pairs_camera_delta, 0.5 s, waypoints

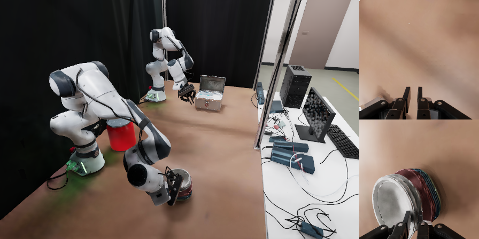R -42 329 919, 28 43 86, -36 88 -32, 15. L 96 -134 1483, 42 73 55, -88 47 4, 14. Camera 875, 0 -86 -51

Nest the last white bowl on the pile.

R: position x=-6 y=-45 z=-40 rotation rx=+0.1 ry=+0.0 rz=+0.4 grip=+56 | L: position x=+0 y=+0 z=+0 grip=+1
